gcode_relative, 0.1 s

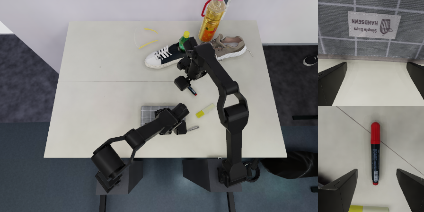R 440 -121 73, -1 -1 -100, 59 -81 0, 54. L 202 13 18, 1 -2 -100, 5 -100 2, 86. Camera 63 54 866, 30 -2 -95, -2 -100 1

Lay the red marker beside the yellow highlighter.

T1 G91 G1 X0.1 Y0.1 Z-1.7 A0.0 B0.0 C0.2 S54.0
